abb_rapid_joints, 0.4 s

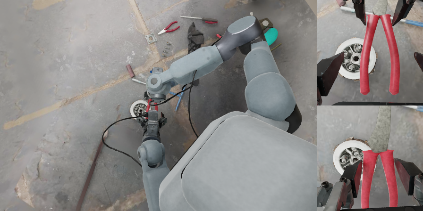R joints -22 48 -53 102 147 26 64, 335 -117 127, 7 7 -100, -79 -61 -9, 47. L joints 82 -77 4 -109 23 42 22, 297 -65 148, 44 -47 -77, -79 -61 -8, 93. Camera 156 46 1332, 11 -13 -98, -76 -65 0
T_ROB_R: MoveAbsJ [-21.8,48.0,-53.1,102.1,146.7,25.6,63.8], vmax, fine, tool0;
T_ROB_R: g_MoveTo 47.2;
T_ROB_L: MoveAbsJ [82.4,-77.3,3.7,-108.7,22.8,41.6,22.0], vmax, fine, tool0;
T_ROB_L: g_MoveTo 92.9;

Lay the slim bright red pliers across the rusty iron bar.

T_ROB_R: MoveAbsJ [-23.3,48.2,-51.1,102.3,145.1,24.9,64.8], vmax, fine, tool0;
T_ROB_R: g_MoveTo 2.8;
T_ROB_L: MoveAbsJ [81.3,-78.5,3.8,-105.2,22.8,39.7,21.3], vmax, fine, tool0;
T_ROB_L: g_MoveTo 92.2;
